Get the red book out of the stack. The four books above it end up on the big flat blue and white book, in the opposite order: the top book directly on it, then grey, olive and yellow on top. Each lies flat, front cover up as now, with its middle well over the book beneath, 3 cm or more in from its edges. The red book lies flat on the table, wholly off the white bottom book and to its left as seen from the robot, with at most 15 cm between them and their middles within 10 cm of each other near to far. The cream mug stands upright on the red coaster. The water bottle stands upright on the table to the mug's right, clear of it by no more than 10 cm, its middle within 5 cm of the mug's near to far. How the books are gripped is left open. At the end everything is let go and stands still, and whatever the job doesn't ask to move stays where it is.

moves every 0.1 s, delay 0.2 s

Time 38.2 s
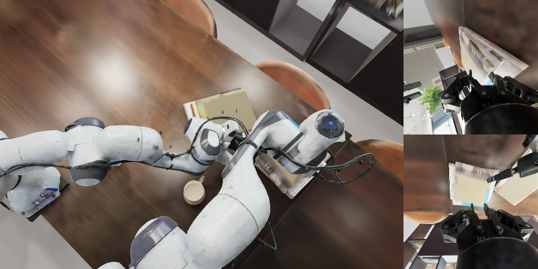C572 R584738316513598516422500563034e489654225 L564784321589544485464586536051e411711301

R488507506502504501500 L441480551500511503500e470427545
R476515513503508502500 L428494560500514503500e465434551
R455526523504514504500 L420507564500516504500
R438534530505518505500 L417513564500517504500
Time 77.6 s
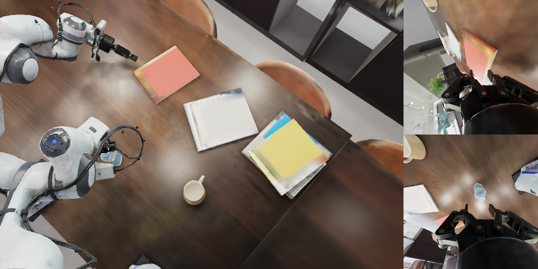C572 R411741307497598521402501482064e432637184 L421785432587541471474586544048e348682359

R498535517 L474474505498501508500
R501522513 L481495497497501508500
R502510509 L486510492497502507500
R501501507 L487515490496502507500
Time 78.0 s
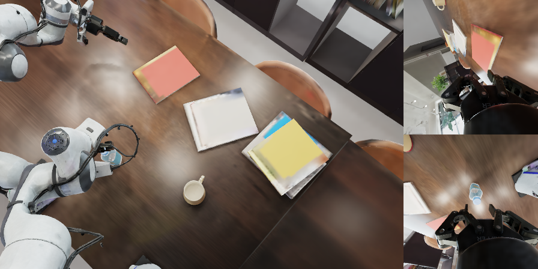C572 R406752310495598520402499479064e435636194 L415767440587541472474585545048e344676357

R501498506 L487516491496501507500
R501499504 L487516492497501508500
R502500502 L489513494498501506500
R502501501 L492508496499500504500
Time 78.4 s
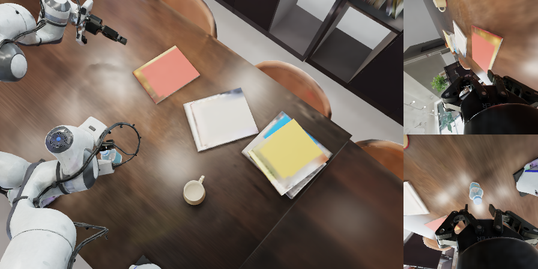C572 R406753312495598520402499479064e437636198 L414767439586542470473586544048e344676357

R502502500 L495505498
R502502499 L498502500
R501502499
R501502499
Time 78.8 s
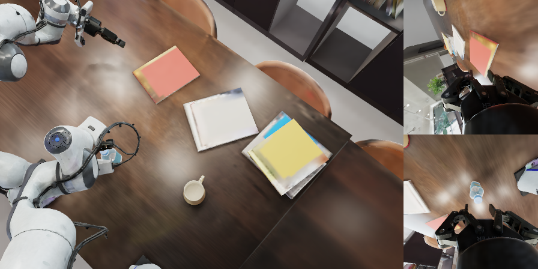C572 R406753313495598521402500479064e437636198 L412770437584545469470585543048e344676357

R501502499 L501498500
R500502499 L501498499
R500502499 L501498499
L501498499
L501498499
L501498499
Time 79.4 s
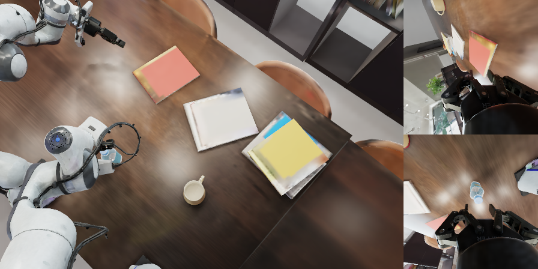C572 R406753312495598521402500480064e437636198 L411770438584546469469585543048e343676357

hold
hold
hold
hold
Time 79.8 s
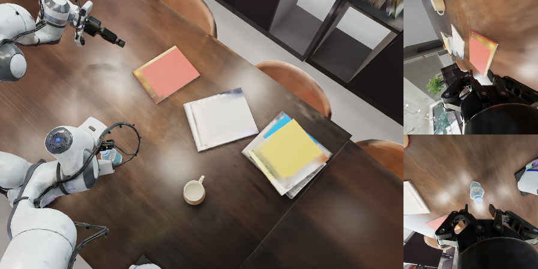C572 R406754312495598521402500480064e437636198 L411770438584546470469585543048e343675357

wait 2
R499508500
R498516501
R497524501
R497529501
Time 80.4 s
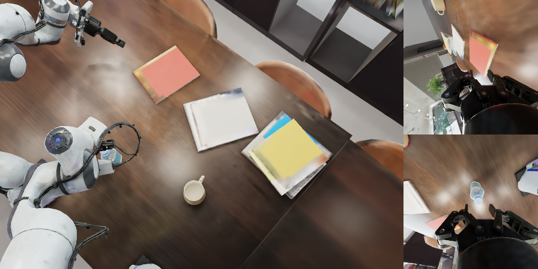C572 R406754312496598521402500479064e437636199 L412770437584546470469585543048e343675357

R497527502
R498524502
R498519501
R499516501
